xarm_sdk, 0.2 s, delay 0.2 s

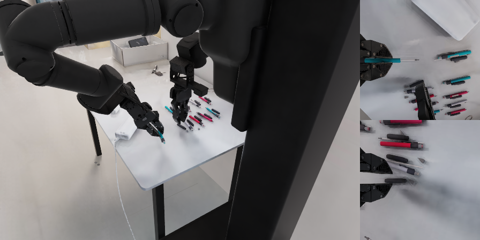R 270 48 31, 1 0 -100, -24 97 0, 20. L 203 179 57, 17 -52 -83, -18 -85 50, 11. Camera -522 504 617, 73 -42 -54, -49 -87 1
right.set_servo_cartesian([270.0, 48.2, 31.4, 180.0, 0.4, -165.9])
right.set_gripper_position(160)
left.set_servo_cartesian([203.3, 178.6, 57.1, 149.2, -13.9, -3.5])
left.set_gripper_position(83)

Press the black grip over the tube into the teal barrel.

right.set_servo_cartesian([269.6, 47.8, 16.3, 180.1, 0.2, -165.8])
right.set_gripper_position(151)
left.set_servo_cartesian([203.4, 178.7, 56.9, 149.2, -13.9, -3.5])
left.set_gripper_position(0)
